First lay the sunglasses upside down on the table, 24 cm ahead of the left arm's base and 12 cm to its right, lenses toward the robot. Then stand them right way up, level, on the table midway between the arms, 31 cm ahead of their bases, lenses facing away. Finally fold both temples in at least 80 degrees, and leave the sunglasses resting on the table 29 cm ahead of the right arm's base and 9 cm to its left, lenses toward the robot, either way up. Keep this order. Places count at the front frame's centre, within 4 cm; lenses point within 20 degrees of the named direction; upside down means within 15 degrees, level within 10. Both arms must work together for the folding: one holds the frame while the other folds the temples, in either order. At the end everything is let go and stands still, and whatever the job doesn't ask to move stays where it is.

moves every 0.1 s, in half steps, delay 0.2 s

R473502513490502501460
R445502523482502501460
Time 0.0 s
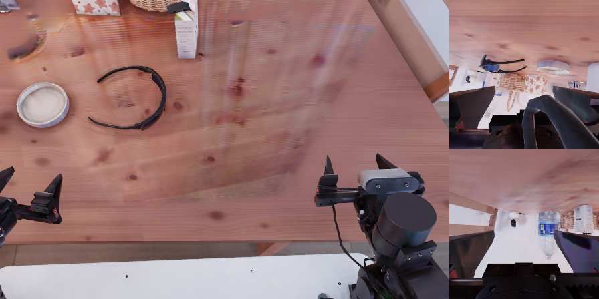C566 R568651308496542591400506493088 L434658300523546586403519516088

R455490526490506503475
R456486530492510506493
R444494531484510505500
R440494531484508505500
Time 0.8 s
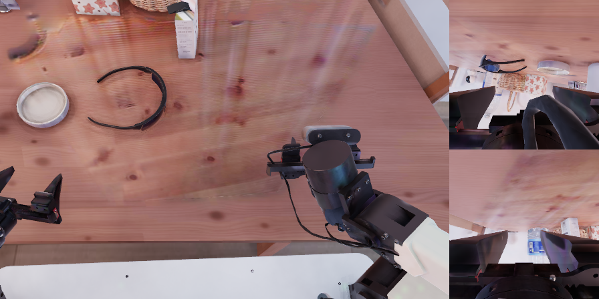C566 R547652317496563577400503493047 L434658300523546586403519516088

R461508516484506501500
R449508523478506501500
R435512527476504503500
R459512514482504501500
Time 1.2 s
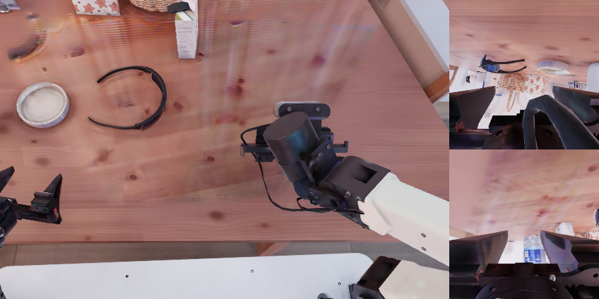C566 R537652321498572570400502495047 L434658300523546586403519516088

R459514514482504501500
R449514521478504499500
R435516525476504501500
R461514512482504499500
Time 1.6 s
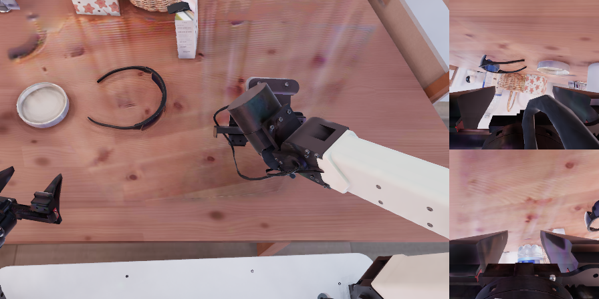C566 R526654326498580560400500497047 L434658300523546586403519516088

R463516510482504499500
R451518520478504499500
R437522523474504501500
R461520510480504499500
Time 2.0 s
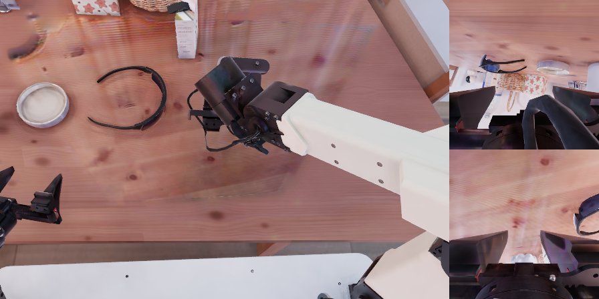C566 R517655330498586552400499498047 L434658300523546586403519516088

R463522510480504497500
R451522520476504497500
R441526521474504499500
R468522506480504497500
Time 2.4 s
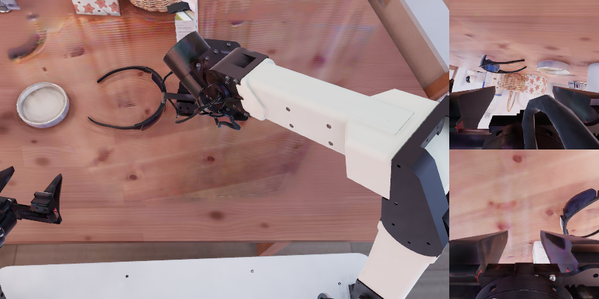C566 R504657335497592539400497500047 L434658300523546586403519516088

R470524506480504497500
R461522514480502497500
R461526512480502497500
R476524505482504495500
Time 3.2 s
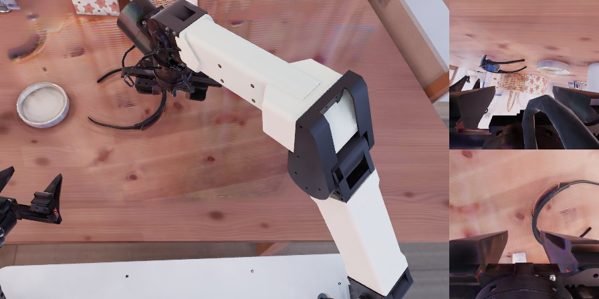C566 R487661342496598521400495504047 L434658300523546586403519516088

R496518500490502494500
R496518500490502494500
R496518500490502496500
R496518498490502496500
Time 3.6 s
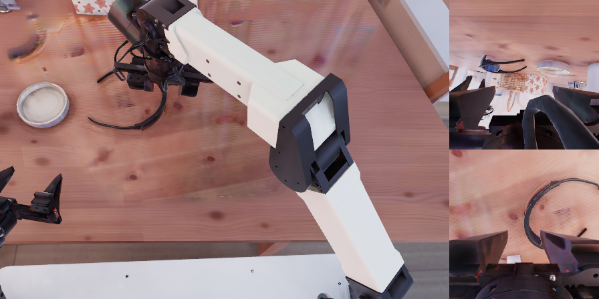C566 R484661343495598517400495504047 L434658300523546586403519516088

R500518498494502496500
R508518496494502494500
R508516496496502494500
R508516496496502494500
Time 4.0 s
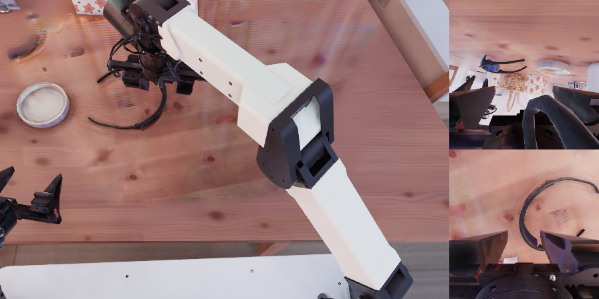C566 R482662344495599514400495505047 L434658300523546586403519516088

R508514496
R508514496
R506510498
R504506500
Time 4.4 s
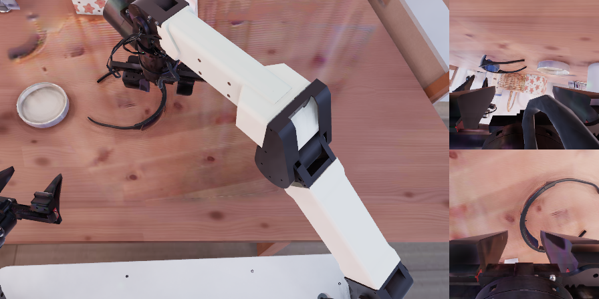C566 R482663343497599513400496505047 L434658300523546586403519516088

R502502500
R502500500
hold
hold
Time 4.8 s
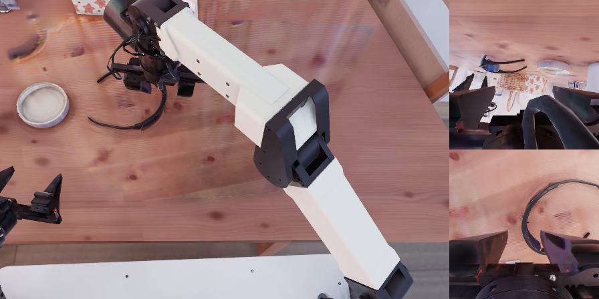C566 R483664343498599512400497505047 L434658300523546586403519516088

R498530504
R496558510
R493558512502500502482
R493550512502500504482
R495530512502500504481
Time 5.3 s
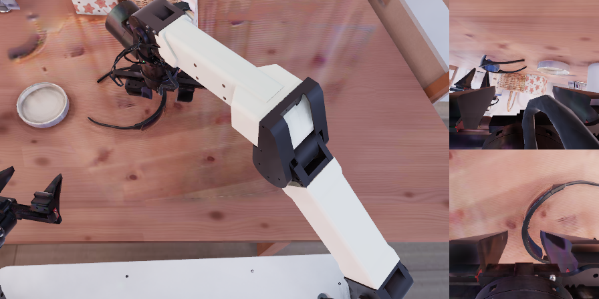C566 R483671343499599512400498506043 L434658300523546586403519516088

R496520510502500502489
R498512504500498502474
R500506502500498500479
R500502502500500500492
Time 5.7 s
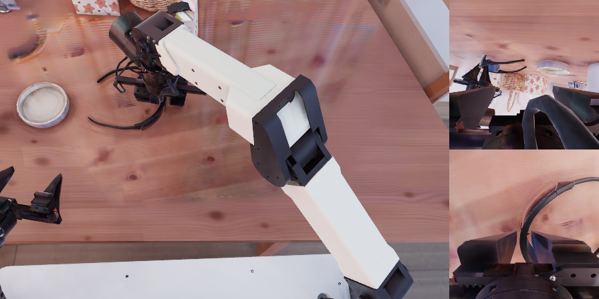C566 R482676345498599513400497506015 L434658300523546586403519516088

R502502500500500500492
R502502500500500500492
R502478496498500504492 L520486505508514498460
R504456492496502510492 L539470512516526497460
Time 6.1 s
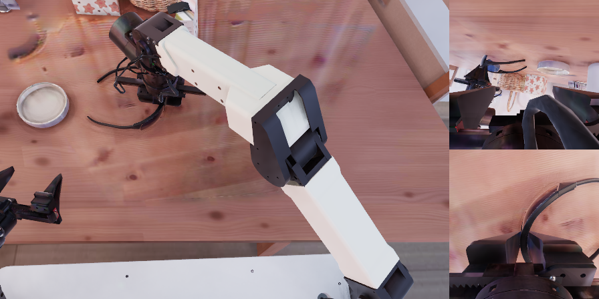C566 R482677345498599513400497506008 L434658300523546586403519516088

R507442480491504522492 L553456515522536497460
R507442474486506531492 L557454515526538497475
R503448470484508539492 L557452515526538497488
R502452468484510543492 L555452513526538497500
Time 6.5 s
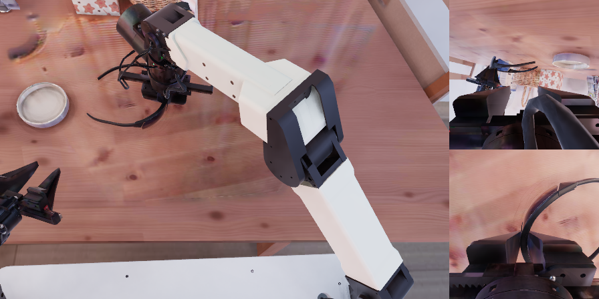C566 R484670342491599508401490508008 L441654302537539584407519532037

R500450468484510545492 L556452511528536497500
R498450468484510545492 L556450511530536498500
R500450468484510545492 L554452511528536497500
R500450468486510545492 L554454509528538497500
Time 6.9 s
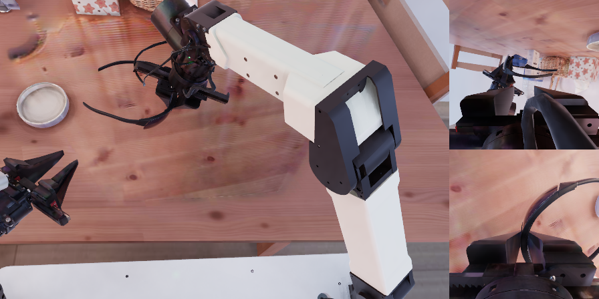C566 R487663336471596499406471516008 L450649304555529578416516552030

R500448468486510545492 L554454507530538498500
R498448468486510545492 L554456505530538496500
R500450468484508547492 L552458503530536496500
R500450468484508547492 L552460501530536498500
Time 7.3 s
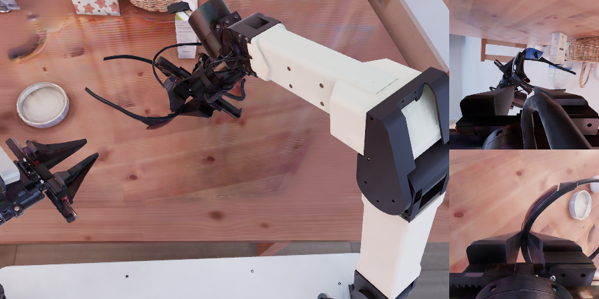C566 R489655329448585493417451527008 L460643306572517567431509572030

R502448468486508547492 L550462498528536497500
R502446468486508547492 L550468498528536497500
R502448468486508547492 L550472497528536497500
R504448468486508545492 L548474494526536497500
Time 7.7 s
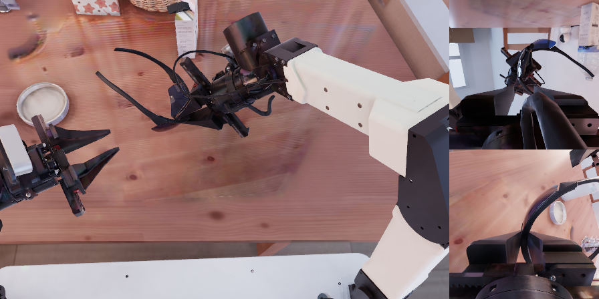C566 R492649323427568489435436541008 L470636307586506551449498586030

R499458482492504532492 L528482493518522499500
R499460484495502530492 L524488493516520499500
R503464480493504530492 L528492495514522499500
R503462478492504532492 L528490493514522499500
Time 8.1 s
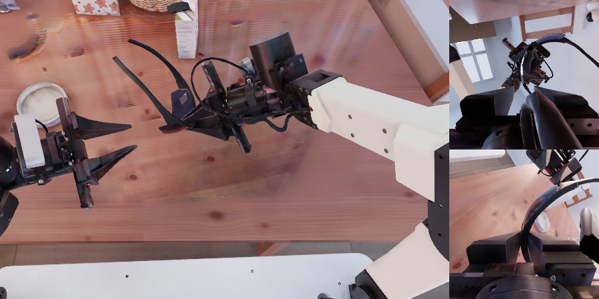C566 R494643317412546489455427552008 L478632307595498531469485594030

R499466488497500522492 L516494495510514499500
R499470490499498520492 L514498495508512498500
R503474486499500518492 L516498495508512500500
R503472486499500520492 L516496495508514500500
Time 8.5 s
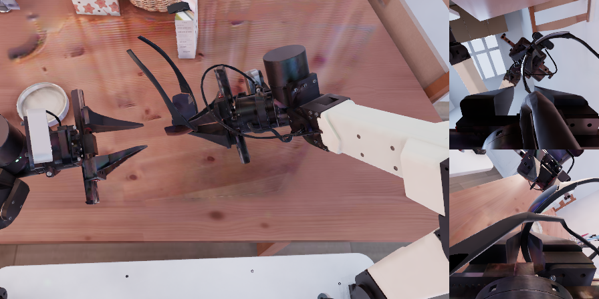C566 R494640314407535490466426557008 L482630307598495521478479595030

R503470486499500520492 L516500497506514500500
R503470486497500520492 L516502495506514498500
R503472486499498518492 L514500495506512498500
R500476490501498512492 L508500496504506500500
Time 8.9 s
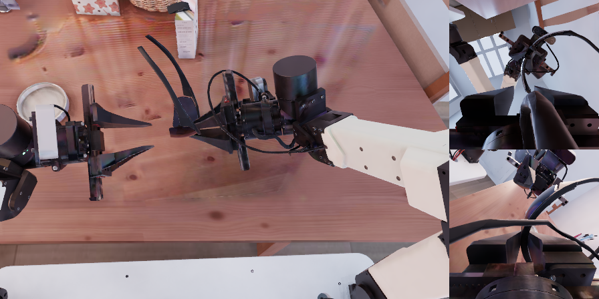C566 R496638312404525492475425562008 L485629306599493512486473595030

R500480494504496508492 L504502498
R500484494504496504492 L502504498
R500486494504496504492
R500488494504496504492
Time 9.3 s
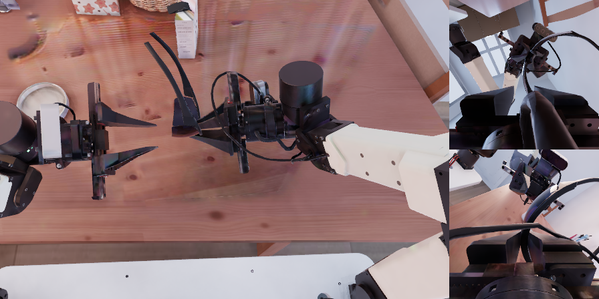C566 R496636312402521492479425563008 L487629306599493509489471595030

R500488496506496504492
R500490496504496504492
R500494498
R500496498
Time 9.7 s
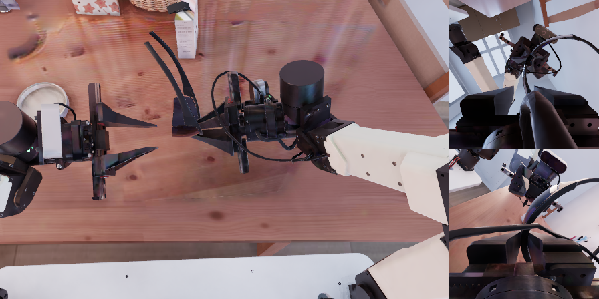C566 R496635311402520492479424562008 L487629306599493509490471595030

hold
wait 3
L526498501
L552496503498500498500
L554498507
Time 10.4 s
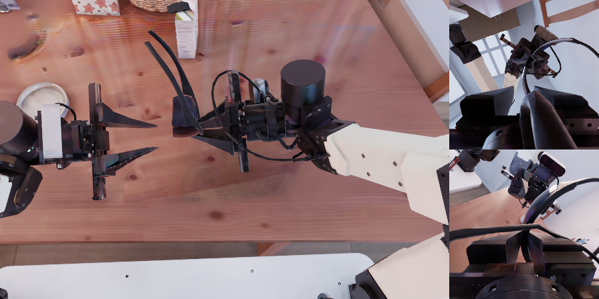C566 R496635311402519491480424561008 L487629306599493509490471595030

L542498508
L528498509500496498489
L518502507498496500489
L508502504500498500474
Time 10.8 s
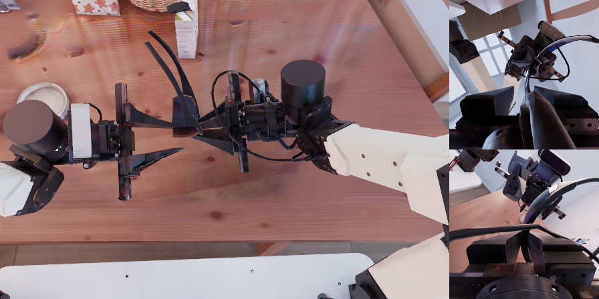C566 R496635311402519491480424561008 L497628306599492507491471595028

L502502504500498500479
L500502500500500500493
L500502500500500500493
L500502500500500500493
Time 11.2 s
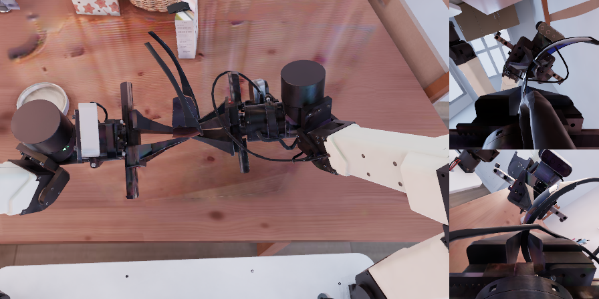C566 R496635311402519490480424561008 L498628306599492509489472595007

R500500502500502500514
R500500502500502498512
R500500502500500500509
hold
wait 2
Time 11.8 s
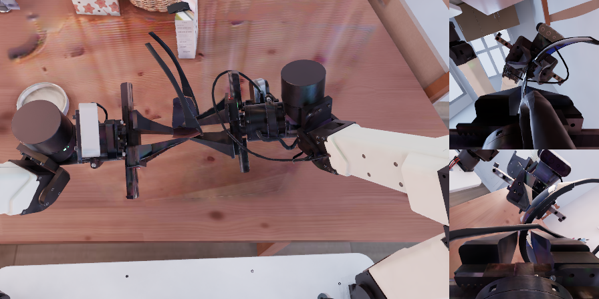C566 R496635311402519491480424561019 L498628306599492509489472595007

R528494501502500500510 L490502501498500502493
R558488503504502500510 L480506501496498504493
R554492501502500498505 L480504501
R536498496512500499500 L484512505490496509493
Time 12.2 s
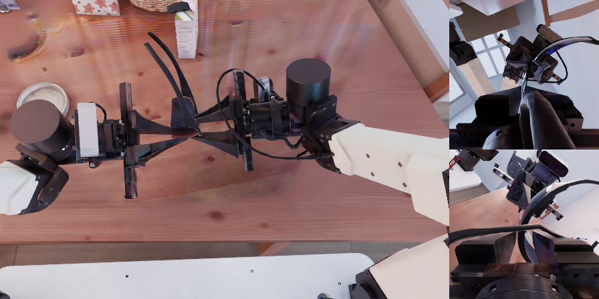C566 R499634312402518492481423560026 L497629307599493509489473596007

R528500495524504501500 L484520509483494517493
R524498499536508502500 L485530513477490525493
R518498503542510502500 L487536515473488529493
R516496505544510502500 L485540515472488533493
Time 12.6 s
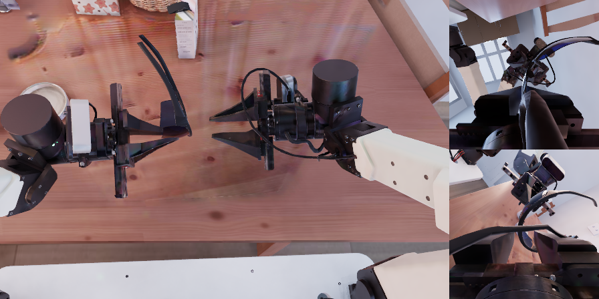C566 R507633311402519496482417553028 L494631308599501512488479597007

R516496505544510502500 L483542513472488533493
R516496505546510502500 L484544509472488533493
R516496505546512502500 L482542507472488533493
R516494507546512502500 L480540505474490533493
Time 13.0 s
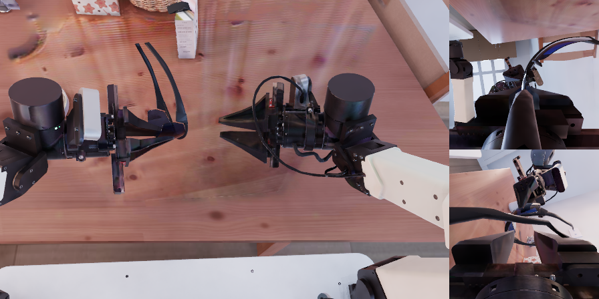C566 R510632311402517506486406530028 L492638310596523517484493598007

R518492507546512504500 L480540501474490533493
R512494505530508501500 L478540499474490535493
R504494504514504501500 L478542497474492535493
L476542493474492535493
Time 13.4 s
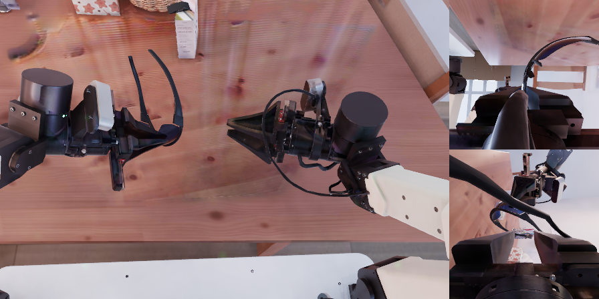C566 R513632311402512515489401508028 L489644311589542518478505597007

L474542491474492535493
L473538489474492535493
L471538489474494535493
L471536487474494535493
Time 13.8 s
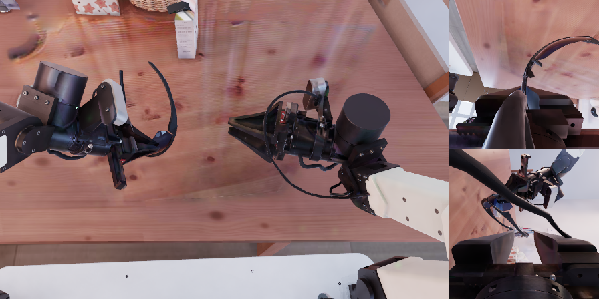C566 R513631311402511517489401502028 L484653311574566514469516594007

L469536482474494535494
L467534480474494535493
L467532480474494535494
L465530480474496535494
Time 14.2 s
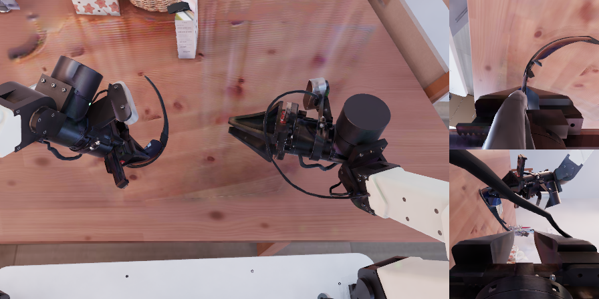C566 R513631311402511517489401502028 L478660309557582504461523589007

L465528478474496535494
L463526476474496535494
L463522474474496535494
L461520474474496537494
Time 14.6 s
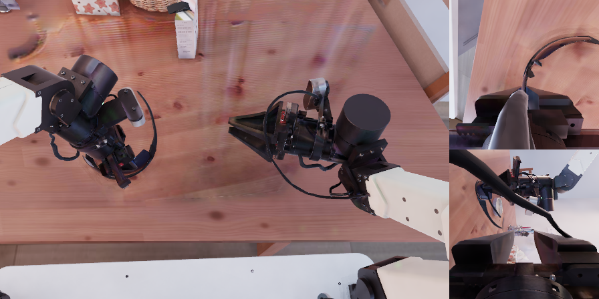C566 R513631311402511518489401502028 L472666306537592492453527584007

L459518474472496537494
L463520476476498531494
L469520476481498525494
L481520483487498517494
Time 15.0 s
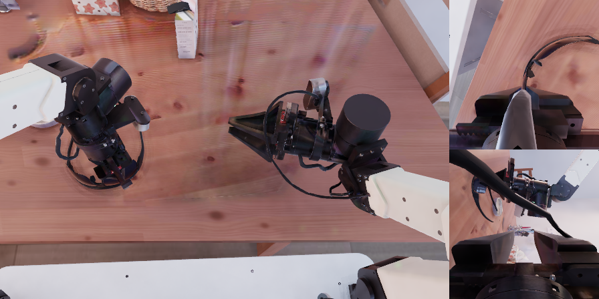C566 R513631311402511518489401502028 L466670302517596478445528579007

L489522489492500510494
L494520494496500504494
L496518496
L496508498498500502514
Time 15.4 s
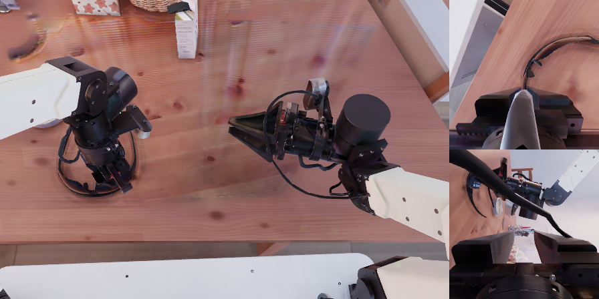C566 R513631311402511518489401502028 L463675300508595471442528577007

L498504498498500502514
L498502498498500502510
L496500496
L496500496
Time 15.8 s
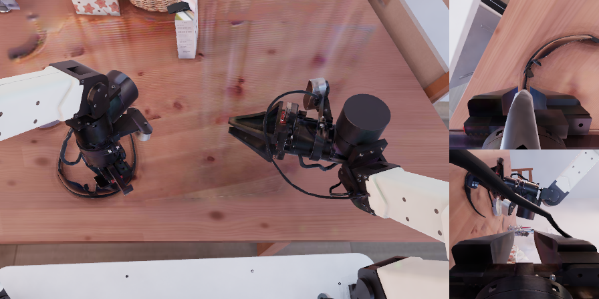C566 R513631311402511518489401502028 L463677300508595471442528577018

L498500496
L496480502498500500510
L496466506498500500510
L496470506498500500506
L496472504
L496472504
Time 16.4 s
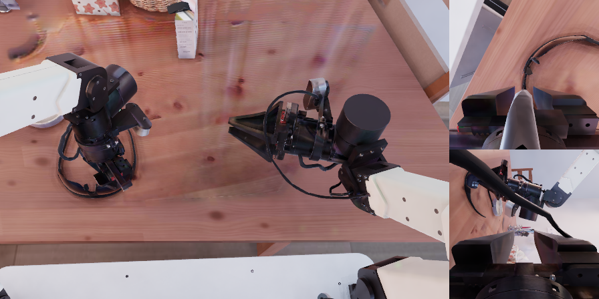C566 R513631311402511518489401502028 L463674301508595471442528576028

L498474504
L498478502
L496480502
L496480504
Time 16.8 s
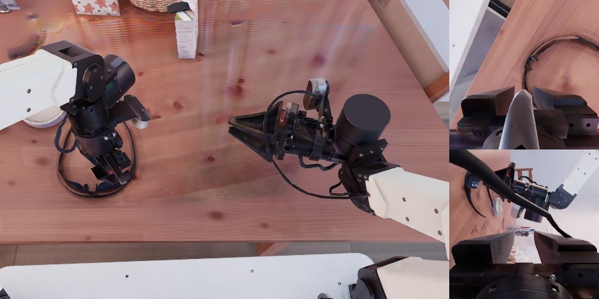C566 R513631311402511518489401502028 L462669302507595470441529576029

L498480504
L498482502
L498488500
L498492500
